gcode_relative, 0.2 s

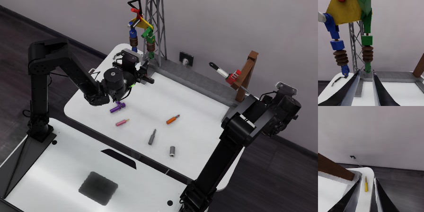R 504 -390 132, 83 26 -49, 16 -96 -22, 28. L 372 80 238, 100 -4 1, -4 -100 1, 29. Camera -399 -397 1233, 51 27 -82, 48 -88 0

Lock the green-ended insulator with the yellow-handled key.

T1 G91 G1 X-12.7 Y7.5 Z-24.6 A-4.3 B1.5 C2.1 S27.9
T2 G91 G1 X0.0 Y0.0 Z0.0 A0.0 B0.0 C0.0 S30.5
